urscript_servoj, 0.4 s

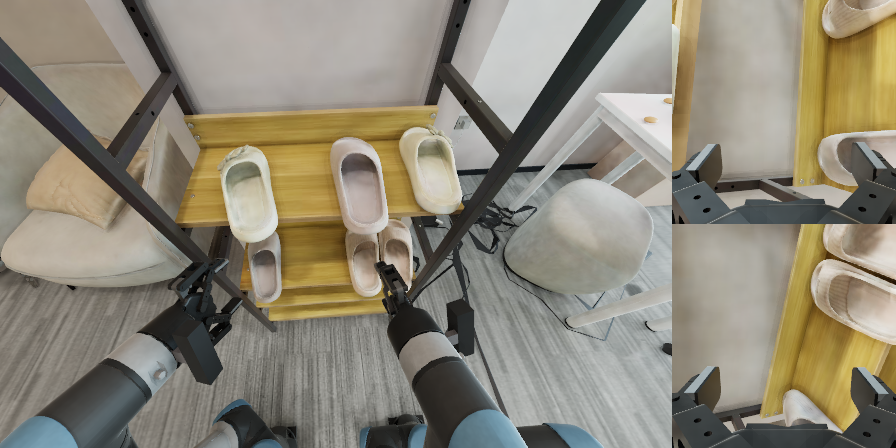R joints -181 -119 74 -103 -82 77, 332 -90 781, 85 13 -52, -49 -21 -85, 85. L joints -222 -122 74 -102 -72 64, 351 209 797, 81 -34 -47, -52 -8 -85, 85. Camera 160 16 1246, 57 -4 -82, -7 -100 0
servoj([-3.1528, -2.0792, 1.2860, -1.7988, -1.4318, 1.3504]) # right
rq_move(0) # right
servoj([-3.8819, -2.1372, 1.2893, -1.7770, -1.2653, 1.1257]) # left
rq_move(0) # left

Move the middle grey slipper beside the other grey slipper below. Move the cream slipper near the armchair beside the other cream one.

servoj([-2.7767, -1.9422, 1.2077, -2.1669, -1.8988, 1.6321]) # right
servoj([-3.5655, -2.0349, 1.2360, -2.1107, -1.7040, 1.5157]) # left
